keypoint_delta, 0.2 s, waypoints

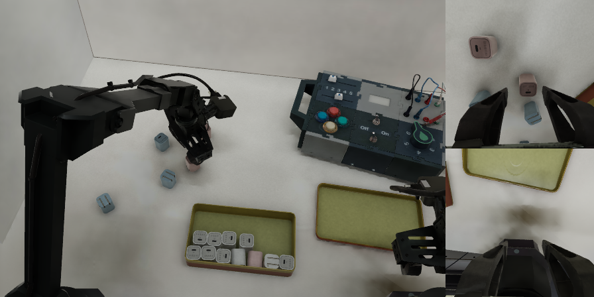R 342 677 215, 0 100 0, 100 0 1, 52. L -74 769 517, 1 100 1, 50 1 -87, 53. Camera 820, 0 82 57, 100 0 0

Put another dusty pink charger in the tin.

R500500500504500501495500500 L501516496494499503503501489
